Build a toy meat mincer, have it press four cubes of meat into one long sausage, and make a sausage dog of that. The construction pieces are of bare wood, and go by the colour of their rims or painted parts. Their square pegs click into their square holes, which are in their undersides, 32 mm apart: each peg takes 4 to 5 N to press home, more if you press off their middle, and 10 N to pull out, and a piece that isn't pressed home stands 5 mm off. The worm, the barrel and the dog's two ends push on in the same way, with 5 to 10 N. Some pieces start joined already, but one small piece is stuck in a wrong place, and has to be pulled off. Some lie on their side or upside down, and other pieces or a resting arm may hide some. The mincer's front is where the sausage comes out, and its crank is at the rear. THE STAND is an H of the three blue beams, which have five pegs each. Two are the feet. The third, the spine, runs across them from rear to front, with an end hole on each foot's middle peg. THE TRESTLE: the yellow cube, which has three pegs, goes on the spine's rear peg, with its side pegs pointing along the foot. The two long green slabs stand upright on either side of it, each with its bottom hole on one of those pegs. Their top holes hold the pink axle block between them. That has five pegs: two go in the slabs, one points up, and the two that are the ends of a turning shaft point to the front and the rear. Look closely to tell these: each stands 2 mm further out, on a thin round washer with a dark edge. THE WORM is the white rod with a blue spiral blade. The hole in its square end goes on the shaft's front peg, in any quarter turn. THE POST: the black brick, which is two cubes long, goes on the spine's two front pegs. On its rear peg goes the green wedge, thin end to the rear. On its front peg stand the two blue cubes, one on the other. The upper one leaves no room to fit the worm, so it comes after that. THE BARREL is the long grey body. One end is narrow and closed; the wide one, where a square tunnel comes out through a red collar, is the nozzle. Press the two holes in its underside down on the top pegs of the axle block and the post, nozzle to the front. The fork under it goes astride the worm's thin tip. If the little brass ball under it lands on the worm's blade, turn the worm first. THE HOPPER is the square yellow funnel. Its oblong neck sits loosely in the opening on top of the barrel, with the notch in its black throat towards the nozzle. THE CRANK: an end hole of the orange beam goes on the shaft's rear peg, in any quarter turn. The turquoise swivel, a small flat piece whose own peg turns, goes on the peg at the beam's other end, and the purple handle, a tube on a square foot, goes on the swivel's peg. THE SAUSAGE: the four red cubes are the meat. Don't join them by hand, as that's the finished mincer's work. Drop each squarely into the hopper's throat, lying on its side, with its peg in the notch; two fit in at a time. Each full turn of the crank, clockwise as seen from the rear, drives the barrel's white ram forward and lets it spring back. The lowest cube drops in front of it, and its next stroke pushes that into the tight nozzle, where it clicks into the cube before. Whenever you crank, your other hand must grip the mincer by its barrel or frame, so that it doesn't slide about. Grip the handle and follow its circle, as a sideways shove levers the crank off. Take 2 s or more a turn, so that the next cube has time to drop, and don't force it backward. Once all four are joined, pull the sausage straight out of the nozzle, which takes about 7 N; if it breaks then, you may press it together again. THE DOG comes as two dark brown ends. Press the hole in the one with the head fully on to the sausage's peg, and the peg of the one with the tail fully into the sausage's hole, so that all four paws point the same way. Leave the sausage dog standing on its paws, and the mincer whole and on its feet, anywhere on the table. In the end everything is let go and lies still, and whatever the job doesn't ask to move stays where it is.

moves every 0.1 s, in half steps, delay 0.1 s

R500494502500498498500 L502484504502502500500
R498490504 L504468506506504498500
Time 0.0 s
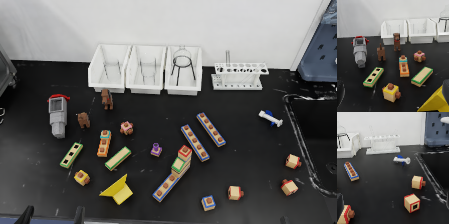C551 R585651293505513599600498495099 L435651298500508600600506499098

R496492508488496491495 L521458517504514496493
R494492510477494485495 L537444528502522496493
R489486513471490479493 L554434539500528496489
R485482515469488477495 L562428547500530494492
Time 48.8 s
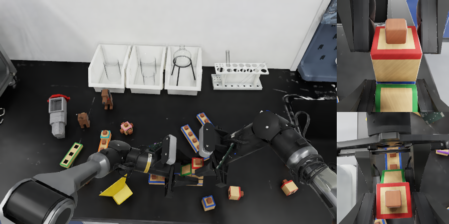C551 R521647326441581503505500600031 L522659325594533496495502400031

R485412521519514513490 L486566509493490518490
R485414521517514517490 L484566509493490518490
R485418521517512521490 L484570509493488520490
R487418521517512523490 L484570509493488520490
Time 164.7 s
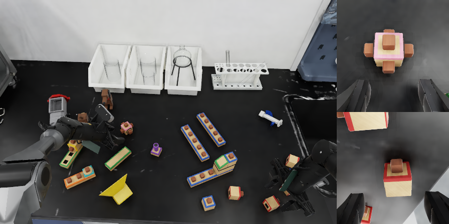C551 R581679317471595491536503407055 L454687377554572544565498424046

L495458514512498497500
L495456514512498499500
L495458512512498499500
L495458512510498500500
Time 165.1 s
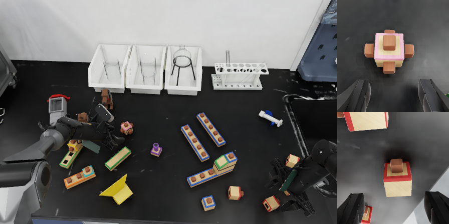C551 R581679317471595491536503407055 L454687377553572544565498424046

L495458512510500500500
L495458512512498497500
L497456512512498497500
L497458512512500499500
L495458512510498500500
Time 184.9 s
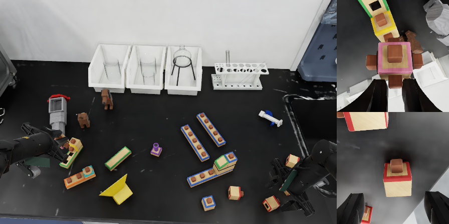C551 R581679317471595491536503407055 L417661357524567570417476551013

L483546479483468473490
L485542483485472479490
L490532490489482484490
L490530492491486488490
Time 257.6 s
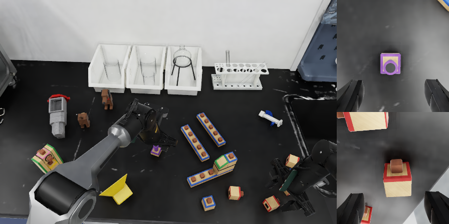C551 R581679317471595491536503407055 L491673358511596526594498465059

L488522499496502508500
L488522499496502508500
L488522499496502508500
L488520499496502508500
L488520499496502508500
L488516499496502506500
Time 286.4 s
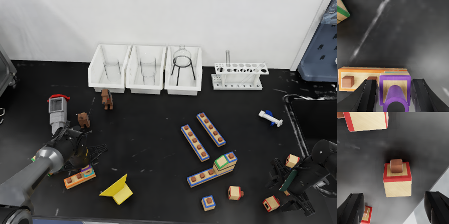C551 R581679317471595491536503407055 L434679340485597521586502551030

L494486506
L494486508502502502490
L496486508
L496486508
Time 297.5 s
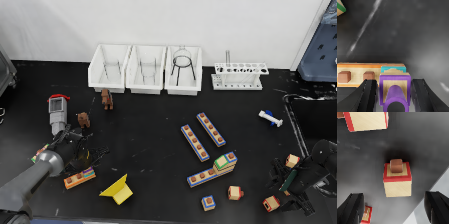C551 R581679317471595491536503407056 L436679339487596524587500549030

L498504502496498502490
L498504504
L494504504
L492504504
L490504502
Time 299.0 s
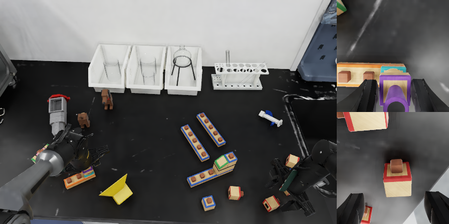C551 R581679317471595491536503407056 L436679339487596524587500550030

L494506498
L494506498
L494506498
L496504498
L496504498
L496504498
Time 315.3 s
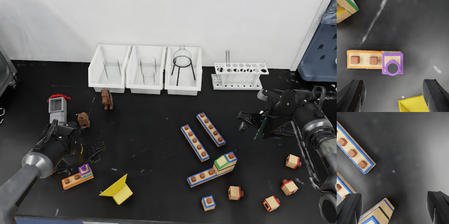C551 R568659363484595527596521482060 L437667335488596524588499548055

R458508546513458481500
R454516542511456481500
R452520540509454480500
R453530532507454480500
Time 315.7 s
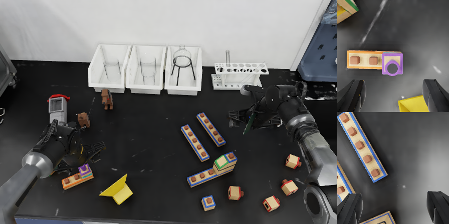C551 R560661370485595529599513507060 L437667335488596524588499548055

R453540524505454480500
R459548514501460480500
R466548510499466484500
R474540507499472486500
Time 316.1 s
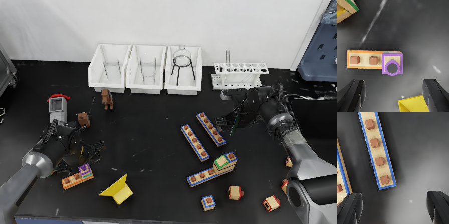C551 R552670372488596525595504531060 L437667335488596524588499548055

R486522507502482492500
R490516508502488494500
R492514508502490494500
R492516506502492494500
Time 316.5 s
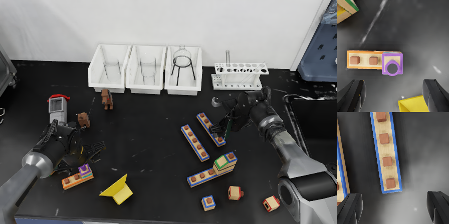C551 R550675373489597523592501539060 L437667335488596524588499548055

R494516504502492496500
R494512506502494496500
R496512504502494496500
R496514504
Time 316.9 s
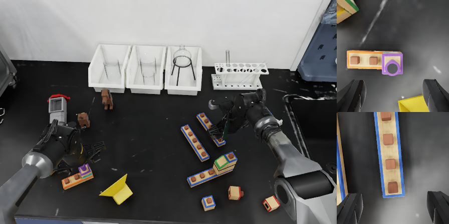C551 R549678373490597522591500542060 L437667335488596524588499548055

R498512504
R500508504
R502504502
hold
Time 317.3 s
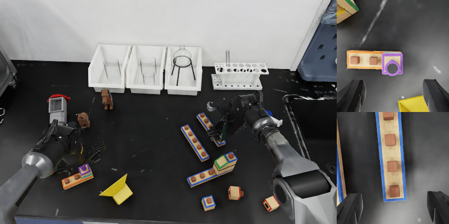C551 R548679373490597522590499543060 L437667335488596524588499548055

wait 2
R502502502500498498500
R500504504
R498506508498494498500
R497506512500494500500
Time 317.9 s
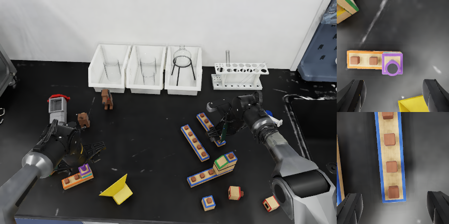C551 R549681374491597522590499544060 L437667335488596524588499548055

R496512510498494500500
R496520510
R496522508
R496520506
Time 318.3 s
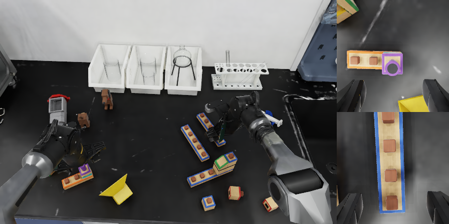C551 R548685376491597521588498547060 L437667335488596524588499548055

R496514508
R496504508
R494502508
R494502508
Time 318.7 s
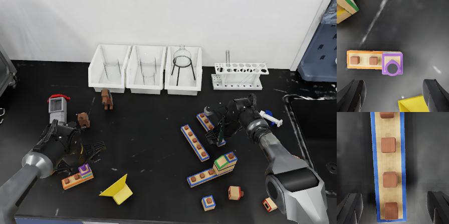C551 R548688376491598520588499547060 L437667335488596524588499548055

R494506508
R494504508
R494500506
R494496506
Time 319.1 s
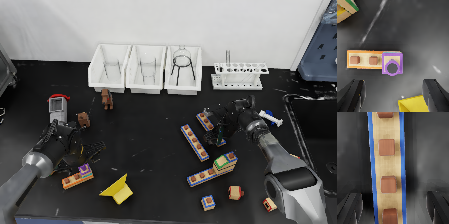C551 R548690376491598520588498547060 L437667335488596524588499548055

R494492504
R494490504
R494490504
R494490504
R496490504
R496490502
R496490502
R496490502
R496490502
R496490502
R496490502
R496490502
R496490502502500502460
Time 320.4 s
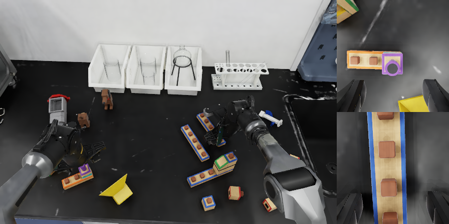C551 R548691377491598520588498547060 L437667335488596524588499548055

R496490502502500502460
R496490502502500502460
R496490502502500502471
R496490502502500502470
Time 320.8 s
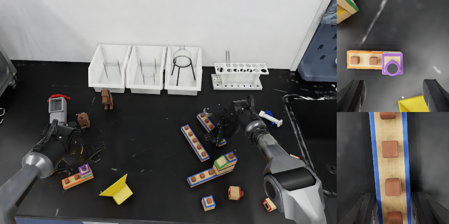C551 R548691377491598520588498547031 L437667335488596524588499548055

R496492502502500502470
R496492502
R498492502
R498492502
R498492502
R498492502
R498492502
R498492502
R498492502
R500494502
R500494502
R500496502
hold
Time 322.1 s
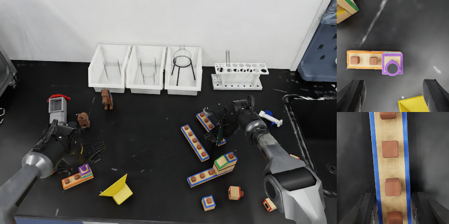C551 R547690377491597521588499547031 L437667335488596524588499548055

hold
R500492500
R500486500
R490464500504498500490
R482446501506498502490
R454424496512496503490
R432410491516494505490
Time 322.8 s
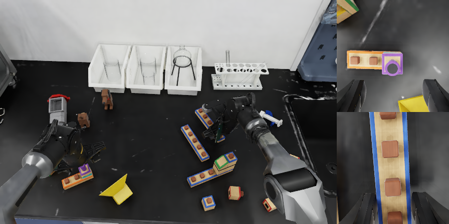C551 R544682378489596525587497549031 L437667335488596524588499548055

R423422482516492505490
R425440474514494505490
R428454469510494506490
R451472480508498504490
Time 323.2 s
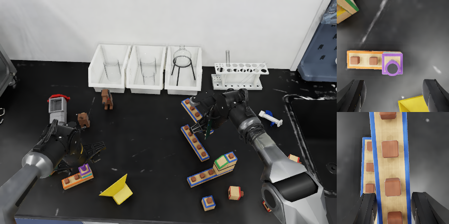C551 R530670374483593532584496554031 L437667335488596524588499548055

R455484472506498504490
R450490462504496504490
R444492455504494502490
R452494464504496502490
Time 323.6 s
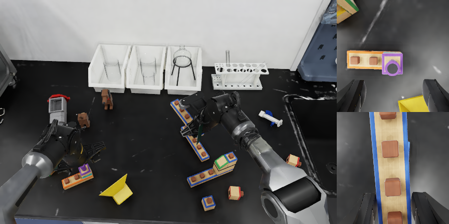C551 R521667368480592533582497557031 L437667335488596524588499548055

R456500458502496502490
R460506452502496500490
R455510442500494500490
R464510456
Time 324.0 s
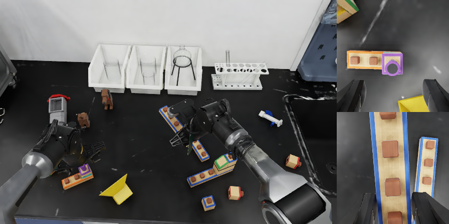C551 R513666358478592532580498560031 L437667335488596524588499548055

R470518453500496498490
R473526447498496498490
R471532435496494496490
R478528451498496496490
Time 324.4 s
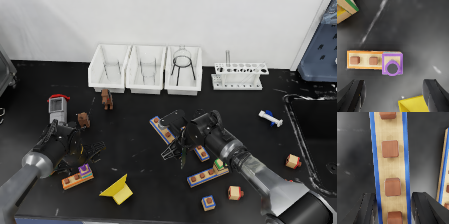C551 R507667348477593530577499564031 L437667335488596524588499548055

R486536451496496494490
R493548446494498492490
R495558438492496490490
R498552452492498492490
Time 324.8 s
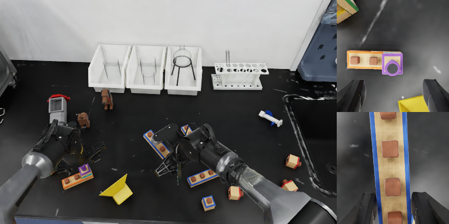C551 R504672337478594525575500566031 L437667335488596524588499548055

R502554458492498490490
R508556462494498490490
R508558462492498490490
R508556468494498490490
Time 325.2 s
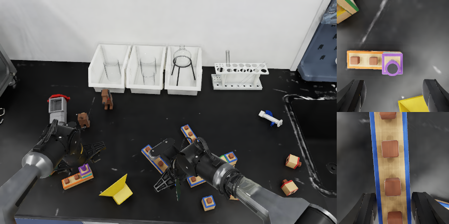C551 R504678329481596521573500568031 L437667335488596524588499548055

R509548476494500490490
R509544484496500492490
R512542489498500492490
R512542493498500492490
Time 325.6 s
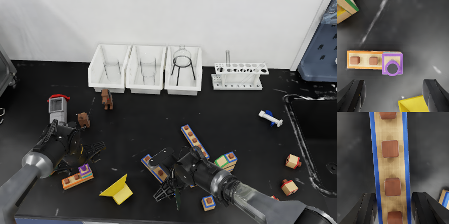C551 R504682325482597519573500568031 L437667335488596524588499548055

R512540493498500492490
R512540493496502494490
R512540495496502492490
R512538497496500492490
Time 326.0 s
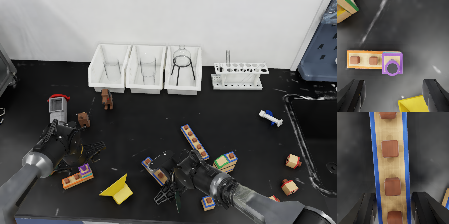C551 R504684324482597519573500569031 L437667335488596524588499548055

R510540498496500494490
R510540498498500494490
R512538497496502492490
R510536498496502492490
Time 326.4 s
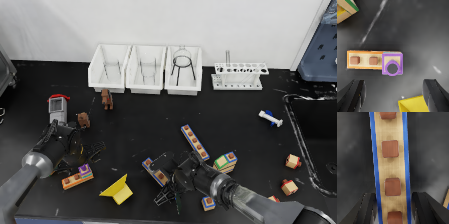C551 R504685324482596519573500569031 L437667335488596524588499548055

R510534500496502492490
R512532499496500492490
R512532499496500492490
R512532499496502492490
R512532499496502492490
R512532499496502492490
R512532499496500492490
R512532499496500492490
R512532499496500492490
R512532499496502492490
R512532499496502492490
R512532499496502492490
R512532499496500492490
R512532499496500492490
R510526500498500494490
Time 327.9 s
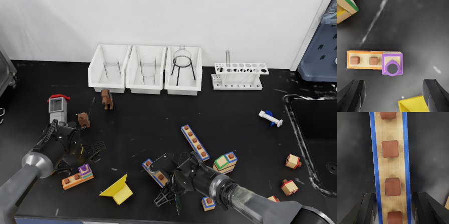C551 R504686324483597518573500569031 L437667335488596524588499548055

R510522500
R510522500
R508520500498502494490
R508518500498502494490
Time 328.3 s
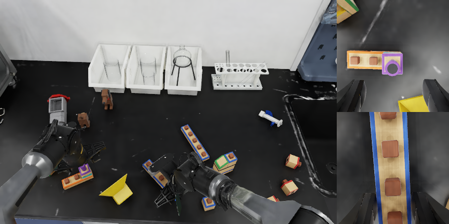C551 R505686324483597519573500569031 L437667335488596524588499548055

R508518500
R508518500
R508518500
R506516500
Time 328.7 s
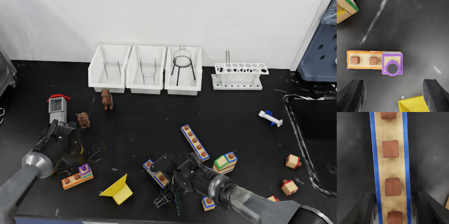C551 R505687324484597518573499568031 L437667335488596524588499548055

R506510500
R504506500
hold
hold
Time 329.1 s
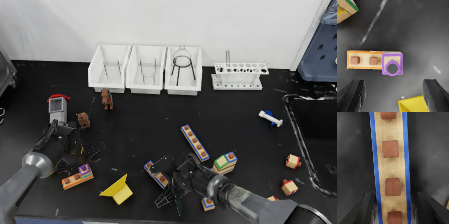C551 R505689324485597518573498568031 L437667335488596524588499548055

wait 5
R502502498
R502502498496500498490
R502508498494500496490
R502514496492500496490
R500508498
R500506500
